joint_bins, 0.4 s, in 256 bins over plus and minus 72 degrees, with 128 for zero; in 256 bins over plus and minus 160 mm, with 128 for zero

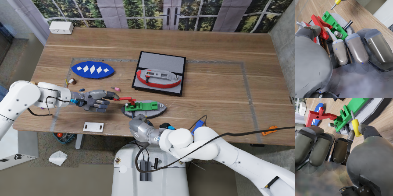R joints -45 -47 -45 -144 -103 48 31, 356 14 103, 78 -14 -61, -18 -98 0, 10, tips -61 -154 223, -61 -173 224, -31 -144 132, -12 -150 119, 3 -158 114. L joints 34 67 29 -107 -95 62 4, 446 129 161, -13 -99 -6, -1 6 -100, 8, tips -61 155 217, -61 172 218, -29 146 128, -12 151 120, 5 160 111. Camera 121 -9 855, 42 1 -91, 0 -100 -2

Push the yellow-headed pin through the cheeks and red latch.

128 128 128 128 128 128 128 0 128 128 128 128 128 128 128 128 128 128 128 128 128 128 128 129 129 135 132 137 118 114 0 128 128 128 128 128 128 128 128 128 128 128 128 128 128 128
